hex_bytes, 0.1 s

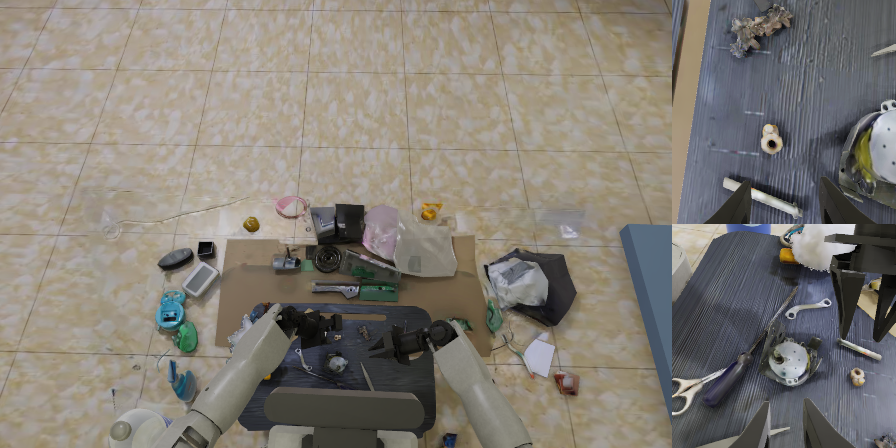R 86 1349 355, -86 50 -10, -14 -5 99, 17. L -44 1428 425, 53 85 2, 6 -1 -100, 36. Camera 1487, -1 87 50, 100 1 0

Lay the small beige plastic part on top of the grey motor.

800800800800800800CFF7FF7F98238097F5802990
